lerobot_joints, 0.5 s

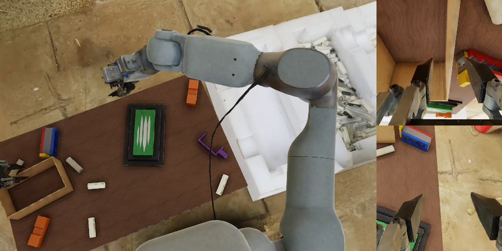R joints 38 69 -88 75 63 -12 -32, 601 100 428, 20 62 -76, 96 4 29, 56. L joints 144 34 -52 -55 113 28 -55, 466 458 245, 9 -50 -86, 98 20 -1, 37. Camera 98 -5 1447, 29 -9 -95, -29 -96 0
{"right_j1.pos": 38.0, "right_j2.pos": 68.9, "right_j3.pos": -87.9, "right_j4.pos": 75.4, "right_j5.pos": 62.8, "right_j6.pos": -11.8, "right_j7.pos": -32.1, "right_grip.pos": 56, "left_j1.pos": 144.2, "left_j2.pos": 34.4, "left_j3.pos": -51.6, "left_j4.pos": -54.9, "left_j5.pos": 113.3, "left_j6.pos": 28.5, "left_j7.pos": -54.5, "left_grip.pos": 37}

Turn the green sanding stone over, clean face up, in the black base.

{"right_j1.pos": 38.0, "right_j2.pos": 68.9, "right_j3.pos": -87.9, "right_j4.pos": 75.4, "right_j5.pos": 62.8, "right_j6.pos": -11.8, "right_j7.pos": -32.1, "right_grip.pos": 56, "left_j1.pos": 127.8, "left_j2.pos": 26.8, "left_j3.pos": -47.1, "left_j4.pos": -72.3, "left_j5.pos": 116.9, "left_j6.pos": 15.5, "left_j7.pos": -47.6, "left_grip.pos": 85}
